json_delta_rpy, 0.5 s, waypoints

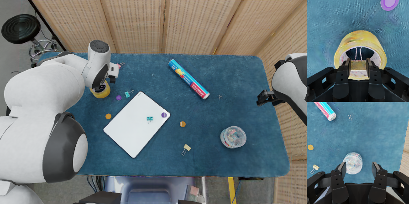R 513 -402 291, 0 0 -100, 13 -99 0, 50. L 628 340 58, -4 30 -95, -99 -12 0, 29. Camera 245 5 861, 37 3 -93, 10 -99 1

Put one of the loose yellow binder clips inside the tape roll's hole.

{"right": {"position": {"x": -0.2, "y": 0.2, "z": -0.1}}, "left": {"position": {"x": -1.3, "y": 0.4, "z": 3.5}, "rotation": {"roll": 0.6, "pitch": 0.0, "yaw": 0.2}, "grip": 0.52}}
